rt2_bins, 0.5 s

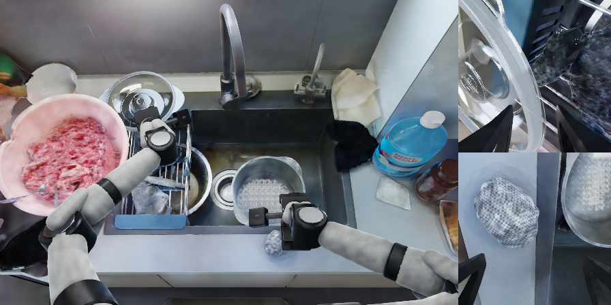R 303 -172 262, -2 1 -100, 100 2 -2, 89. L 597 220 235, 46 29 -84, -79 -29 -54, 39. Camera 46 -44 1287, 41 3 -91, 2 -100 -2

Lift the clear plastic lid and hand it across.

0 128 128 128 128 128 128 2 127 127 128 129 129 128 255
